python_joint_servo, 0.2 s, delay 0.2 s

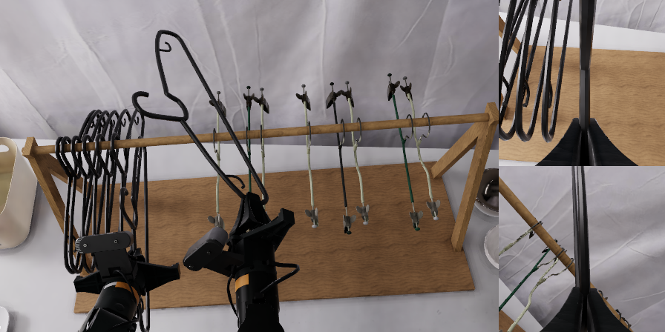R joints 56 109 -107 -81 56 33, 377 84 419, 98 15 -9, 17 -62 77, 4. L joints -16 64 -57 28 42 -38, 328 286 301, 76 16 -63, 20 -98 -1, 3. Camera 10 -1 1075, 55 12 -83, 10 -99 -8
right.servo_j([0.986, 1.908, -1.862, -1.414, 0.973, 0.582])
right.gripper.move(0.004)
left.servo_j([-0.276, 1.116, -0.986, 0.485, 0.740, -0.671])
left.gripper.move(0.003)

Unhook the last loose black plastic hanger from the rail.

right.gripper.move(0.000)
left.servo_j([-0.142, 1.277, -1.183, 0.240, 0.786, -0.371])
left.gripper.move(0.000)
